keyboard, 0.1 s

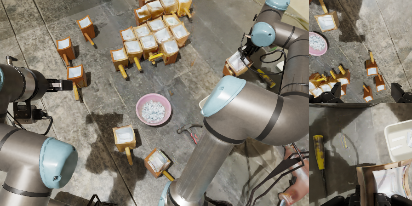R 439 845 667, 0 100 0, -90 0 -43, 21. L -286 581 345, -1 87 50, -100 0 -2, 88. Camera 1024, 2 89 45, 100 -2 0

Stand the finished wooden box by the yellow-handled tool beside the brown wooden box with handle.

R> a17 r6 s20 x21
